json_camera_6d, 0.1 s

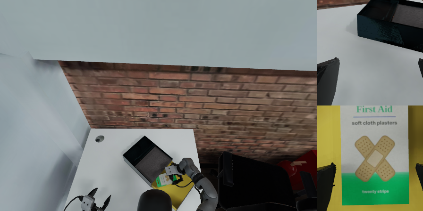R 76 444 984, -48 68 55, -26 -71 66, 78. L -284 448 805, 39 -45 80, 92 27 -30, 80. Camera 1051, 2 -68 -73
{"right": {"position": [0.076, 0.444, 0.984], "rotation": [-0.840, -0.171, -0.514, -0.257, -0.710, 0.656], "gripper": 0.078}, "left": {"position": [-0.284, 0.448, 0.805], "rotation": [0.083, -0.854, -0.514, 0.916, 0.268, -0.297], "gripper": 0.080}}

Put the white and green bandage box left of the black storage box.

{"right": {"position": [0.077, 0.448, 0.985], "rotation": [-0.843, -0.171, -0.509, -0.256, -0.705, 0.661], "gripper": 0.068}, "left": {"position": [-0.284, 0.448, 0.805], "rotation": [0.083, -0.854, -0.514, 0.916, 0.268, -0.297], "gripper": 0.080}}
